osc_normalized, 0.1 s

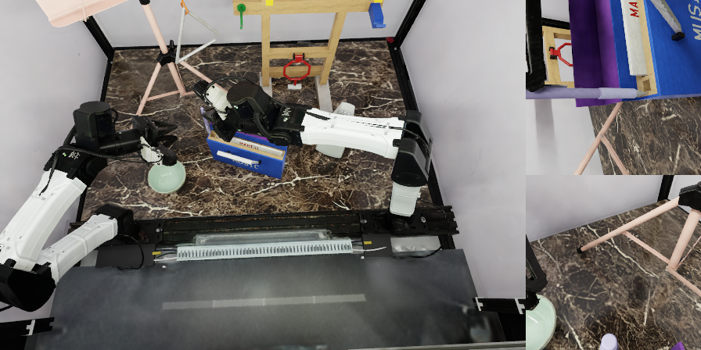R 244 127 258, 47 77 -43, 86 -51 2, 8. L 214 224 220, 46 -76 -46, -43 26 -86, 30. Camera -189 -3 878, 38 -1 -92, -4 -100 -1

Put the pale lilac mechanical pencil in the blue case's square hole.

[0.000, 0.001, -0.012, 0.000, 0.000, 0.000, 1.00, 0.000, 0.000, 0.000, 0.000, 0.000, 0.000, 0.37]
